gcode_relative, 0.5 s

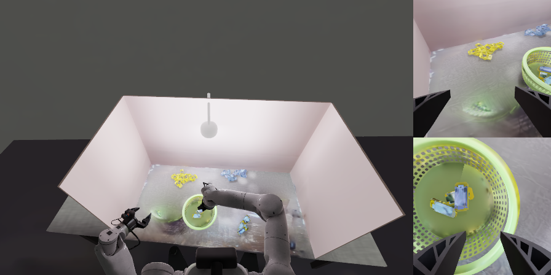R 427 28 129, 14 5 -99, 40 -92 1, 42. L 366 411 229, 76 -31 -56, -39 -92 -3, 90. Camera -52 13 1322, 68 2 -73, 1 -100 -2

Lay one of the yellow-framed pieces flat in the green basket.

T1 G91 G1 X6.7 Y33.2 Z-19.4 A-1.9 B4.9 C0.6 S41.1
